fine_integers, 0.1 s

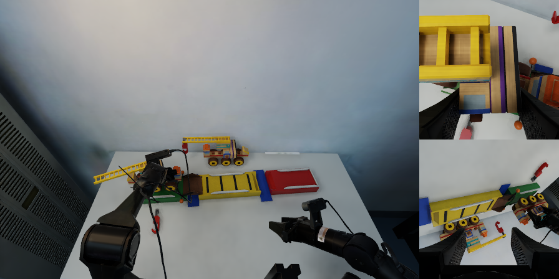R 166 -124 212, 53 60 -60, -40 80 45, 54. L 376 300 143, 48 19 -86, 36 -93 0, 63. Camera -112 80 872, 70 2 -72, 1 -100 -1
16557,-12439,21224,-2919,23097,7733,5405,37576,30019,14288,-28846,-5314,-7989,6301

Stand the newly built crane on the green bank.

16551,-12436,21208,-2919,23100,7734,5348,37910,29854,14581,-28918,-5289,-8378,2270
